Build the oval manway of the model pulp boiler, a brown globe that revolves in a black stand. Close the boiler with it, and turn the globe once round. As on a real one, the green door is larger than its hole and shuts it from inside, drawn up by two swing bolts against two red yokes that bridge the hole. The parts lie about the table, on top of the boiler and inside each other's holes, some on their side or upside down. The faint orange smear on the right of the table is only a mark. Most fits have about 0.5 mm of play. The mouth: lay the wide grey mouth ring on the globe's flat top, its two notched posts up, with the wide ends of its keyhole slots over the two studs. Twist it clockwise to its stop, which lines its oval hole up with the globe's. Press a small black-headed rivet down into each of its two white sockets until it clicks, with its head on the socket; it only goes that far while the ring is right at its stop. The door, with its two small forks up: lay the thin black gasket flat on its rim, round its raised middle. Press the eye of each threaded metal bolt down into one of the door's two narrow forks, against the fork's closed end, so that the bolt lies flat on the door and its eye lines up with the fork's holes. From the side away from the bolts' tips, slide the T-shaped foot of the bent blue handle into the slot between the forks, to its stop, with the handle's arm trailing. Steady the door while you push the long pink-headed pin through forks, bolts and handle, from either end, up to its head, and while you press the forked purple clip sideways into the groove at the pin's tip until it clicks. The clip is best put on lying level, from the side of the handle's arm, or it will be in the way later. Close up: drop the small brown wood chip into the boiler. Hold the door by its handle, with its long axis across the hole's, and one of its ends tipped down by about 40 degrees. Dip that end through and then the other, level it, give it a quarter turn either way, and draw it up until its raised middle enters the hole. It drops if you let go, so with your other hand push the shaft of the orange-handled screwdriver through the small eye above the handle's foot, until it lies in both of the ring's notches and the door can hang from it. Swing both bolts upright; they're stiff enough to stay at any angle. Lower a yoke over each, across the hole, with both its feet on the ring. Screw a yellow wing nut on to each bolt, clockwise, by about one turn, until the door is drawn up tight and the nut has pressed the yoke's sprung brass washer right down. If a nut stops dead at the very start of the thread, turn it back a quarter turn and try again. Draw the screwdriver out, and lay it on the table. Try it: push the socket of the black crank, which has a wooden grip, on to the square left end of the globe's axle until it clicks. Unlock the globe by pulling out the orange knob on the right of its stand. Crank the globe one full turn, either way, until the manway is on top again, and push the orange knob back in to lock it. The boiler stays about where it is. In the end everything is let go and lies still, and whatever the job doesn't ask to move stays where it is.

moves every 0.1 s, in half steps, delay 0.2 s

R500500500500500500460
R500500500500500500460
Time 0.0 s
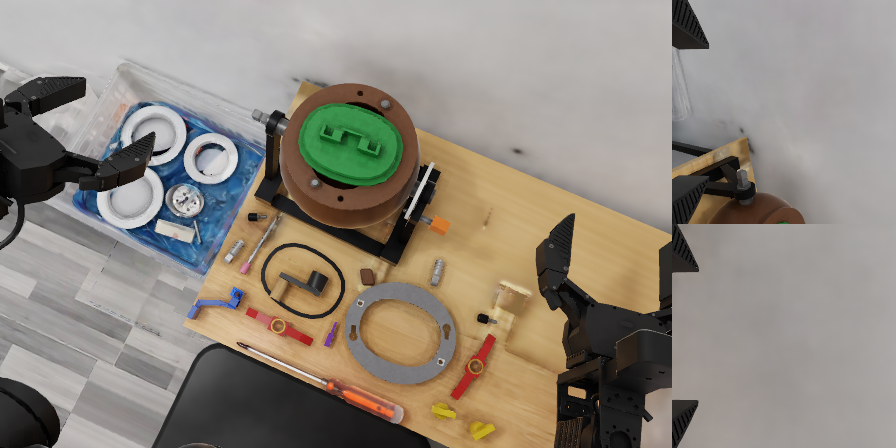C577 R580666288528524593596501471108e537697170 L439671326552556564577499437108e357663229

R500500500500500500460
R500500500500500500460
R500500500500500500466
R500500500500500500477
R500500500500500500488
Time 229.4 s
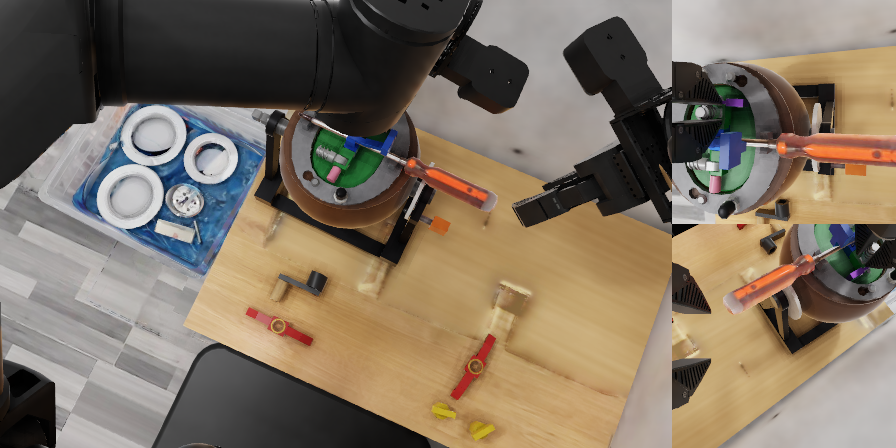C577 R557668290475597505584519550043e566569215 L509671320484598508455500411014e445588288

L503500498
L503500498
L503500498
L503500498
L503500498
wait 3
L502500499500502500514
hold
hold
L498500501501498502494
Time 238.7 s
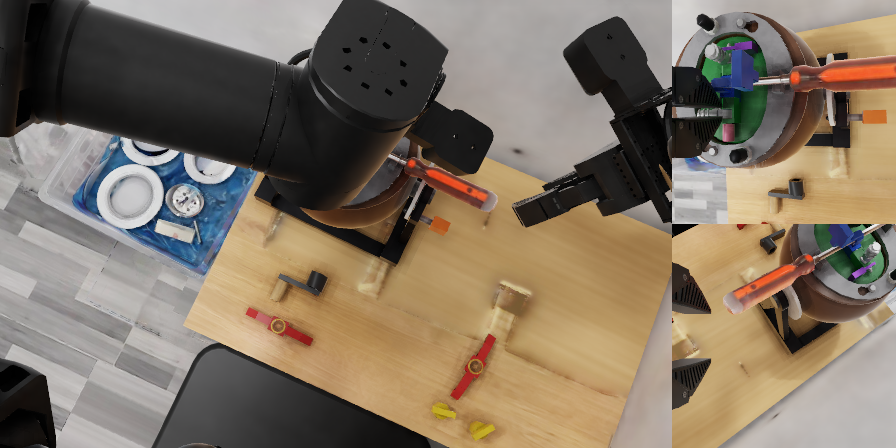C577 R557668290475597505584519550043e566569215 L499671309482597515452504413008e437586289

L501498494499502498507
L501498494
L501498494e503492493
L501498494498500501507e506492494
L502496499
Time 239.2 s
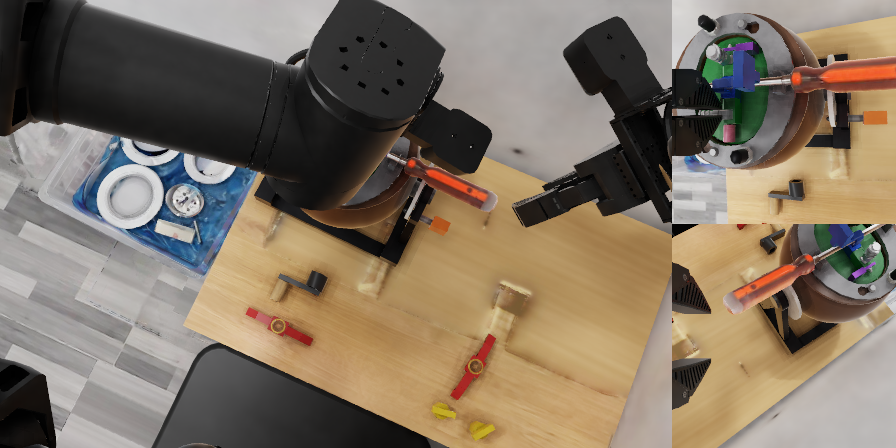C577 R557668290475597505584519550043e566569215 L499672309483597515452504413005e437586289

L501498497
L499498496500500500507
L501498494
L501498494
L501498494498502501507
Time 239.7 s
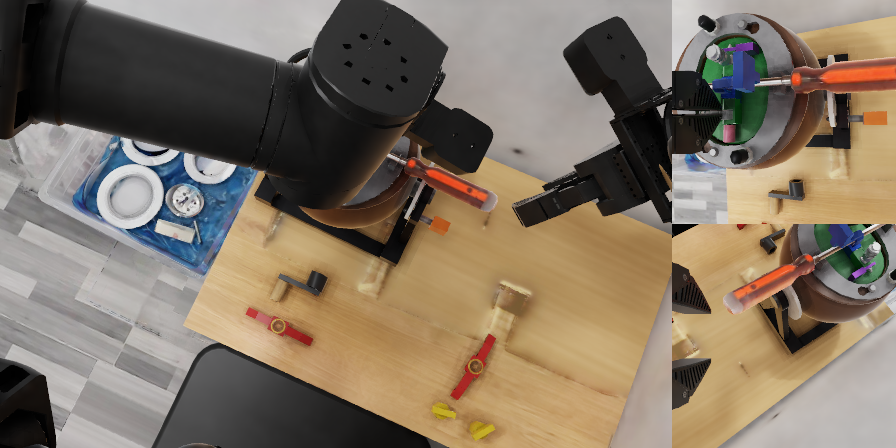C577 R557668290475597505584519550043e566569215 L499671310482597515452505412002e437585289

L501500494
L502498496
L501498497500500500507
L499498496
L501498494
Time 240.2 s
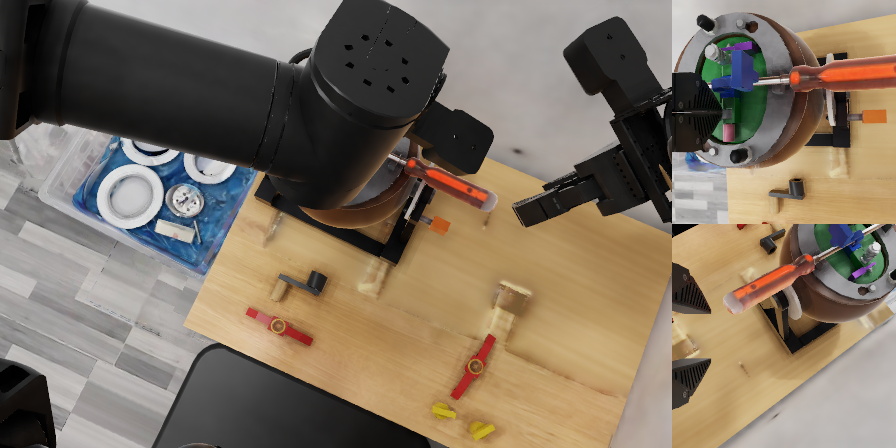C577 R557668290475597505584519550043e566569215 L499671310482597515451504413000e437585289

L501498494
L501498494
L501498494
L499498496493500486517
L499500496487500473517
L498500497482500469514
L499502491482502469506
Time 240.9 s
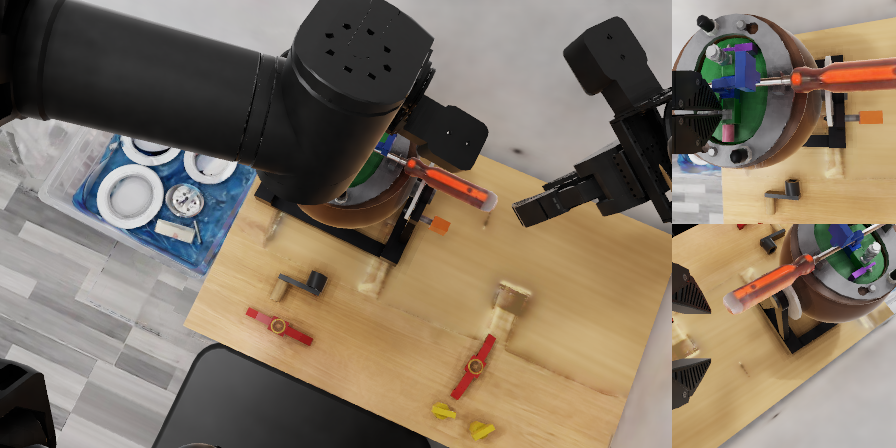C577 R557668290475597505584519550043e566569215 L499671309486598514451505413003e435585289

L498500494483502468500
L500500493482502469500
L498500494482502469500
L498500497483500468500
L497498495483500468500
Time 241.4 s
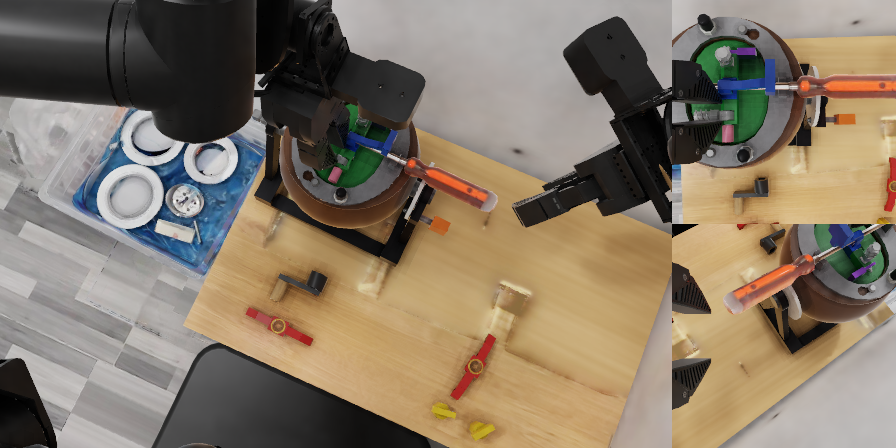C577 R557668290475597505584519550043e566569215 L499672310517599497453506412016e411596295

L498498494482502469500
L498504494488502482500
L499510496497500495500
L504510495
L502512496
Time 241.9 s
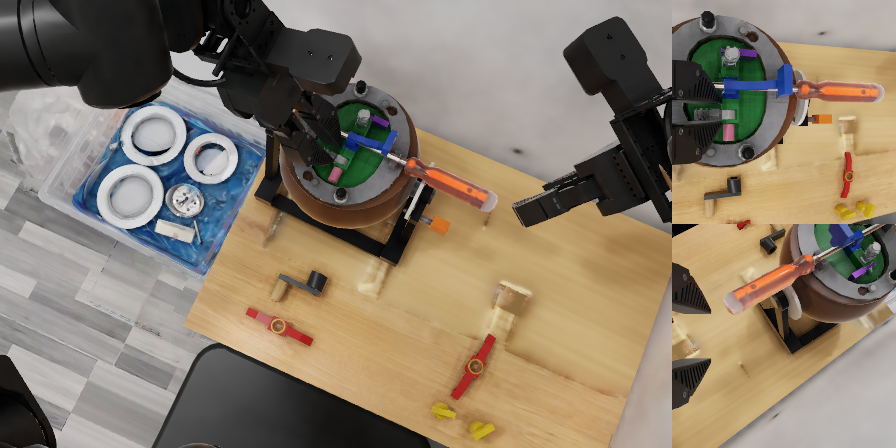C577 R557668290475597505584519550043e566569215 L498673310538591486454505411016e396607295

L501514497
L501510497
L500506500
hold
hold
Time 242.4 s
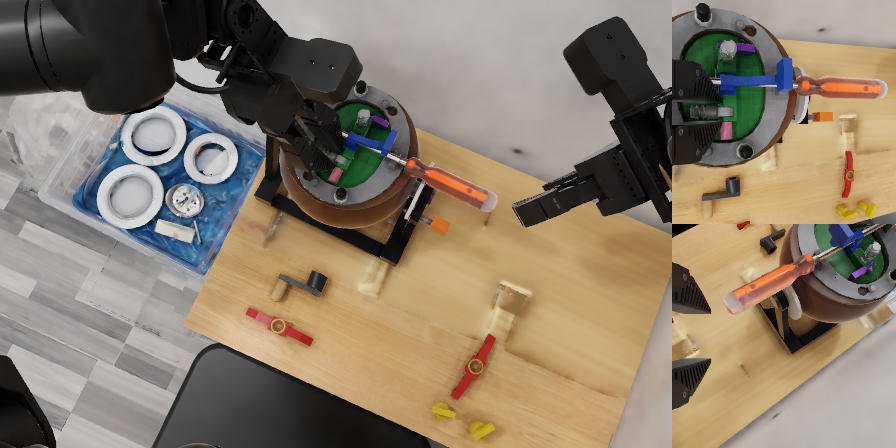C577 R557668290475597505584519550043e566569215 L498675309538591485454505411017e396608295

hold
L500502500500500500495
L500502500500500500495
L499502503500500500495
L499502503500500500493
L499502503500498500495
L499502503500498500495
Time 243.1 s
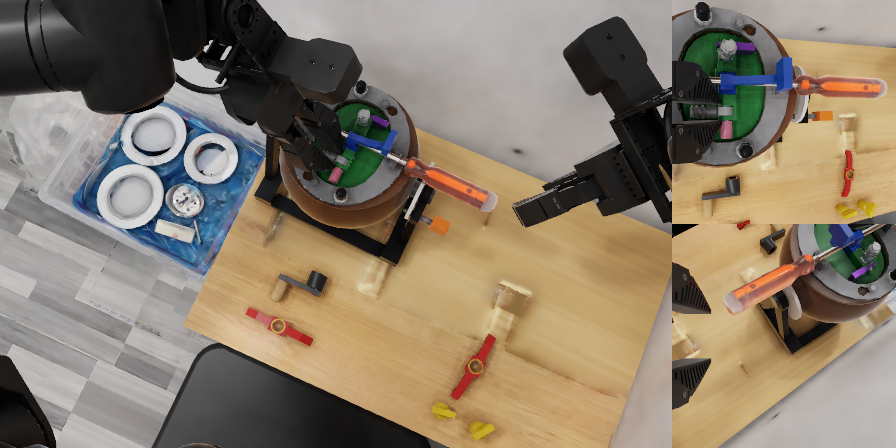C577 R557668290475597505584519550043e566569215 L498675309538591485453505412015e396608295

L499502503500500500506
hold
hold
hold
hold
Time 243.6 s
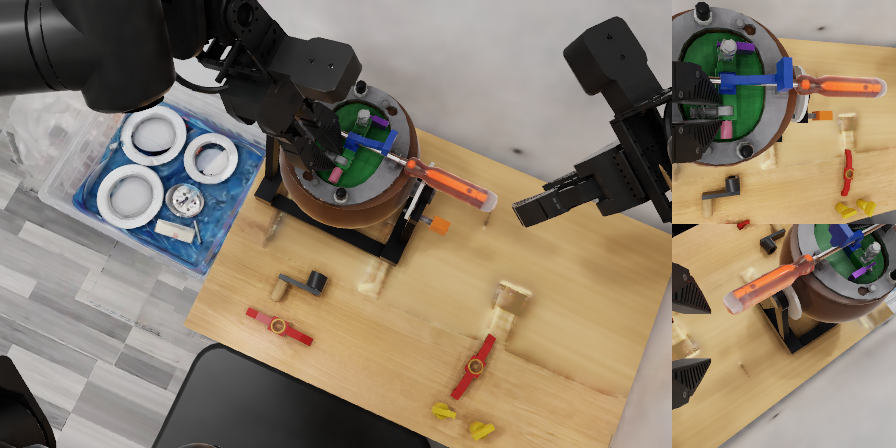C577 R557668290475597505584519550043e566569215 L498675309538591485453505412015e397607295

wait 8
L501498502509498513500
L501494502515498526500
L501492502518500531500
L501492502517500532500
L503492501517500532500
L504492502518500531500
L504492502518500531500
